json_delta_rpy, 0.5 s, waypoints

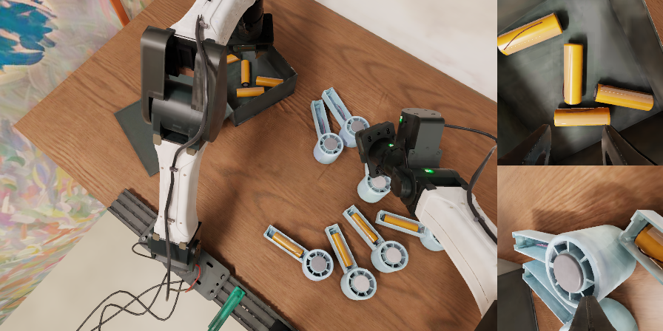R 433 100 68, 43 53 -73, -30 -68 -67, 0. L 433 414 117, 12 10 -99, 64 -77 0, 34. Camera 57 118 704, 26 21 -94, 61 -79 -1

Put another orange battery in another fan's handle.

{"right": {"position": {"x": 17.1, "y": 6.6, "z": 31.8}, "rotation": {"roll": 2.4, "pitch": -4.1, "yaw": -0.3}}, "left": {"position": {"x": 5.0, "y": 6.8, "z": -5.1}, "rotation": {"roll": 1.9, "pitch": -0.7, "yaw": -1.1}}}
